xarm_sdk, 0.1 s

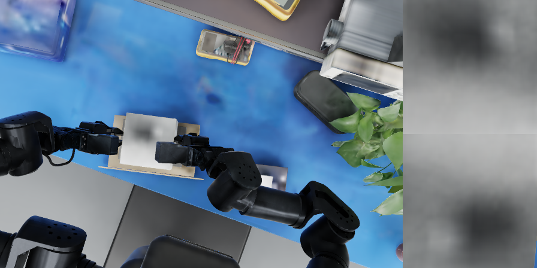R 293 110 158, 2 52 -86, 97 21 15, 14. L 255 279 157, 22 -48 -85, -97 -20 -14, 15. Camera 278 38 1279, 6 2 -100, 33 -94 0
right.set_servo_cartesian([292.5, 109.6, 158.3, 170.0, -29.7, 107.1])
right.set_gripper_position(113)
left.set_servo_cartesian([255.3, 278.5, 157.1, -170.8, -30.4, -82.8])
left.set_gripper_position(116)

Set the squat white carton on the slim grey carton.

right.set_servo_cartesian([292.8, 101.2, 161.4, 170.2, -29.5, 107.4])
left.set_servo_cartesian([252.5, 287.8, 160.7, -170.8, -30.5, -82.8])
left.set_gripper_position(110)
